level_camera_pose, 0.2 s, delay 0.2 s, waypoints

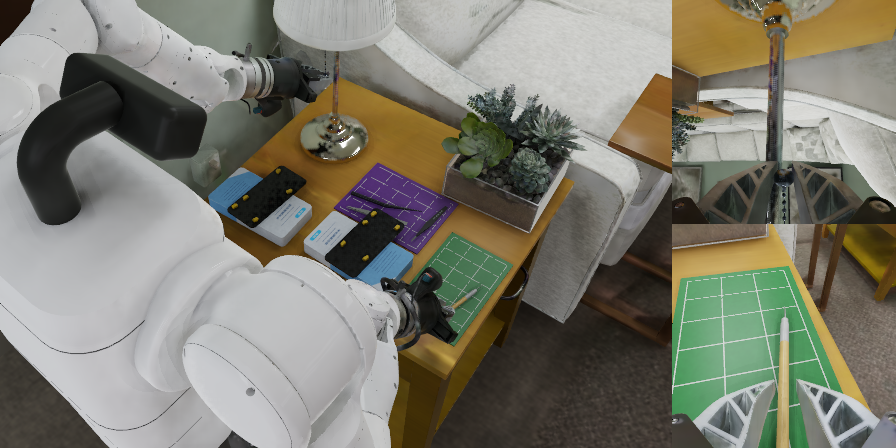R 191 1057 684, 58 64 50, 65 0 -76, 22. L -19 904 1138, 74 41 53, -59 0 81, 10. Camera 1089, 0 77 64, 100 0 0
R548764421558564550565500424022 L495726535574541553441500581010

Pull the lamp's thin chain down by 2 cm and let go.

R548764421557564551566501425023 L495727534573542553441500581004
